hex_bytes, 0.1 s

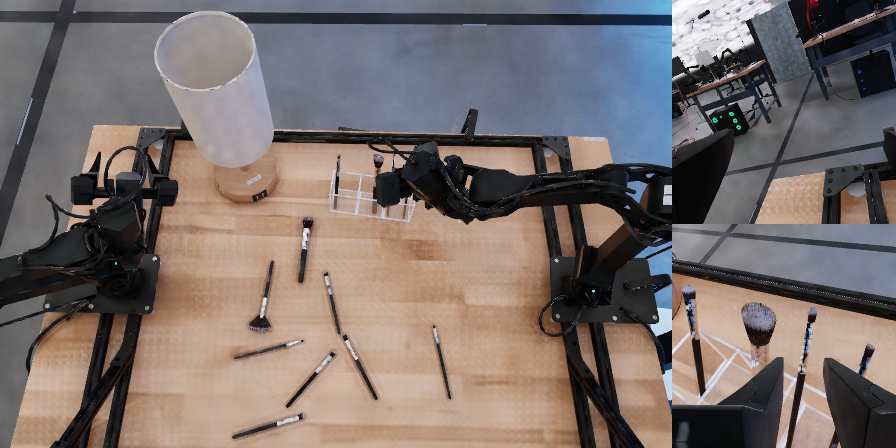R 138 891 536, -39 60 70, 91 17 37, 20. L -392 833 522, -21 1 98, 90 39 19, 80. Camera 1025, 1 91 42, 100 -1 0

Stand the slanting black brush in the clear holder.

8127F77BD8017F67F6B4E800800800800800800000
